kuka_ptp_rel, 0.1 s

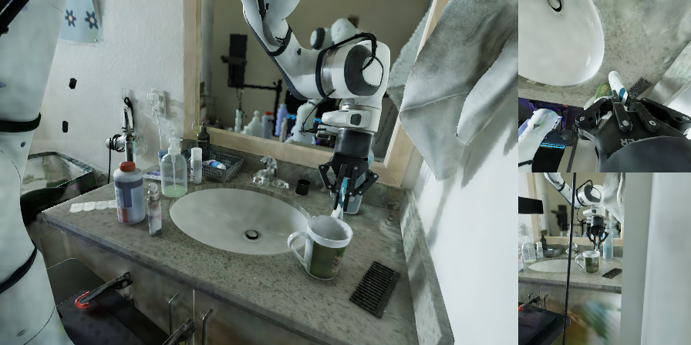R joints -23 20 -1 -102 -12 109 138, 517 -277 124, -27 -8 -96, 37 -93 -3, 17. Camera -48 -370 409, 81 45 -39, 52 -85 10

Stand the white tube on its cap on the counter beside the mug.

PTP_REL {A1 0.00, A2 -0.02, A3 0.01, A4 -0.04, A5 -0.02, A6 0.05, A7 -0.10}
GRIP(0.0)
